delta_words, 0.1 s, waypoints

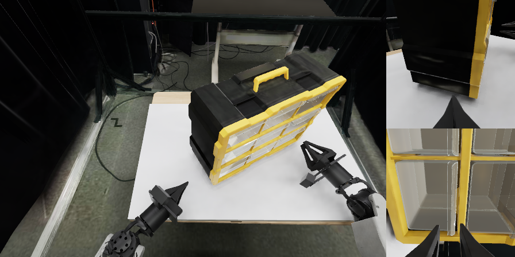R 369 544 331, -47 0 88, 0 -100 0, 21. L -27 547 199, 67 9 74, 74 -1 -67, 0. Camera 640, -1 80 60, 100 1 0

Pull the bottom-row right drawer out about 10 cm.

R left 16 up 2 away 29 tipaway 0 open 1 L down 1 tipaway 0
